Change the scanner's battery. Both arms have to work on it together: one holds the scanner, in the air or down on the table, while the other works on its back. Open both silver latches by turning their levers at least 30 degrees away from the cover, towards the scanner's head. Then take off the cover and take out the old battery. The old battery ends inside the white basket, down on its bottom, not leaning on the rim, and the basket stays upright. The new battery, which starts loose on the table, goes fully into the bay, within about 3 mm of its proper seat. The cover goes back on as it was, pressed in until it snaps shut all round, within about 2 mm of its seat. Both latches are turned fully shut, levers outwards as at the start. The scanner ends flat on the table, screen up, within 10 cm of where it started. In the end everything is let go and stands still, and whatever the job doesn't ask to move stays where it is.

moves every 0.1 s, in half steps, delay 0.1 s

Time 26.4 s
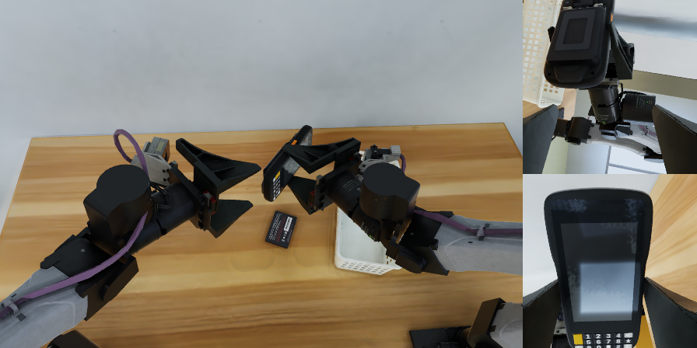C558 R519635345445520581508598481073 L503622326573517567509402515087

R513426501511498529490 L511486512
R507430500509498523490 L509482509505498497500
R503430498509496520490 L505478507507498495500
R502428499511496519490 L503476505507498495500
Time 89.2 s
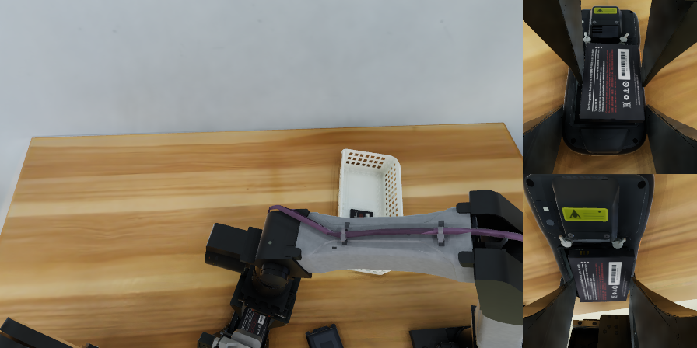C558 R506673285495600494595503468049 L503676281533530590594498467072

R493518510505498487490 L486508505
R491526509506498488490 L486508505
R495530506506498488490 L486508505
R497528507505498489490 L486508505
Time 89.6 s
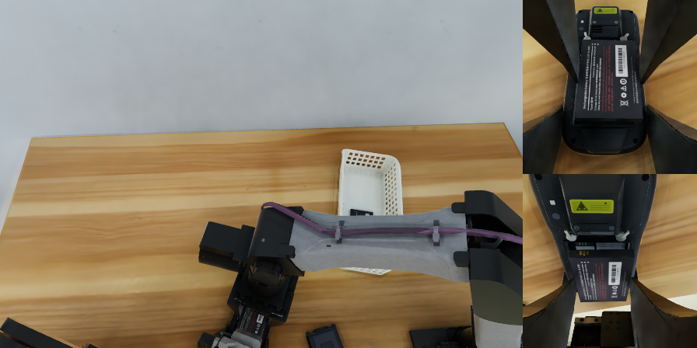C558 R505672285497600494595501468049 L503676281533530590594498467072

R499526508503500490490 L486508505
R500526510503500490490 L486508505
R501526509504500492490 L486508505
R501526509504500492490 L486508505
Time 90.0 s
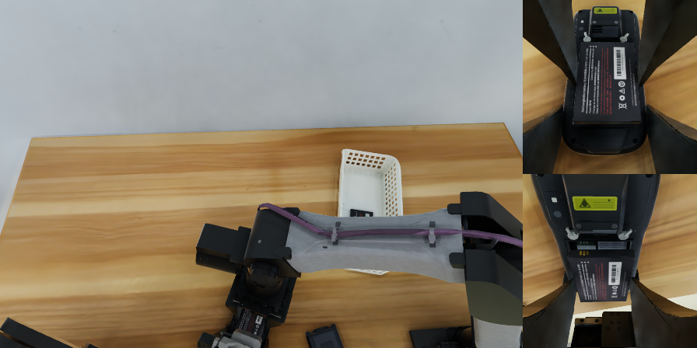C558 R505672285498600495595500469049 L503676281533530590594498467072

R503522508503500493490 L486508505
R499512506 L486508505
R501510504 L486508505
R501510504 L488508504
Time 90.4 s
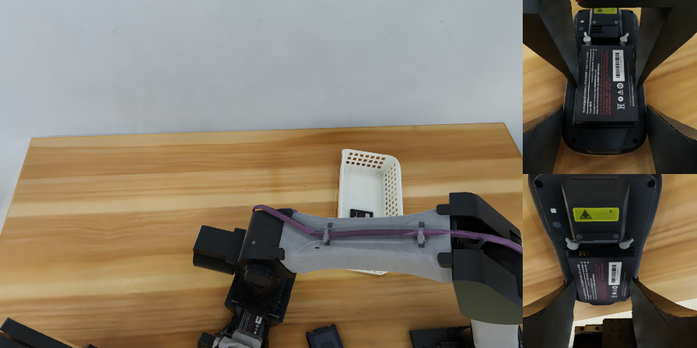C558 R505674285501600495595498469049 L503676281533530590594498466072

R503510505 L488508504
R505508504 L488508504
R505508504 L488508504
R505508504 L488508504
R505508504 L488508504
R505508504 L488508504
R505508504 L488508504
R505508504 L488508504
R504504502 L488508504
R503500500500500500490 L488508504
R501500502500500500514 L488508504
R503500500500500500513 L488508504
